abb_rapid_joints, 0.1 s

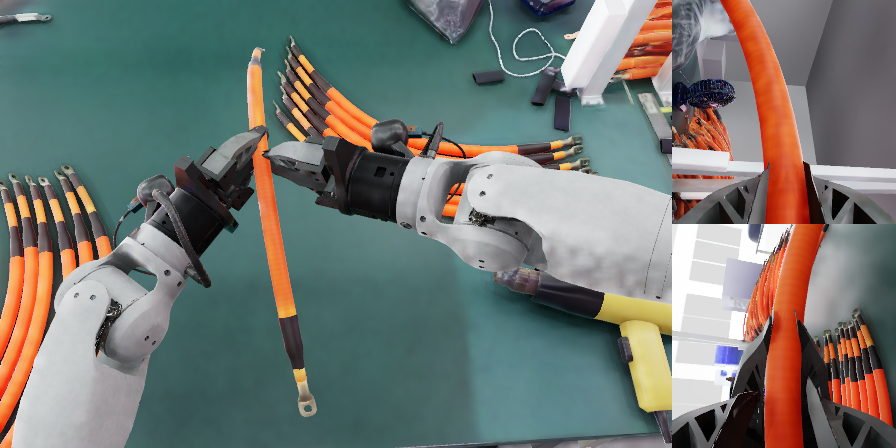R joints -6 -47 -17 -97 158 5 11, 509 79 263, 43 88 -19, 7 -24 -97, 30. L joints 84 -65 -78 -97 -126 25 3, 548 96 258, 78 -62 13, -4 16 99, 17. Camera 106 30 804, 50 -3 -86, -6 -100 0
T_ROB_R: MoveAbsJ [-6.5,-47.4,-17.2,-96.9,158.2,5.3,10.8], vmax, fine, tool0;
T_ROB_R: g_MoveTo 30.4;
T_ROB_L: MoveAbsJ [84.4,-65.2,-78.5,-97.3,-125.9,24.7,3.0], vmax, fine, tool0;
T_ROB_L: g_MoveTo 17.3;

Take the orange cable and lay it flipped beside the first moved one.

T_ROB_R: MoveAbsJ [-6.6,-47.2,-17.3,-96.8,158.1,5.4,10.8], vmax, fine, tool0;
T_ROB_R: g_MoveTo 31.2;
T_ROB_L: MoveAbsJ [84.7,-65.0,-78.7,-97.5,-126.0,24.8,2.8], vmax, fine, tool0;
T_ROB_L: g_MoveTo 0.0;
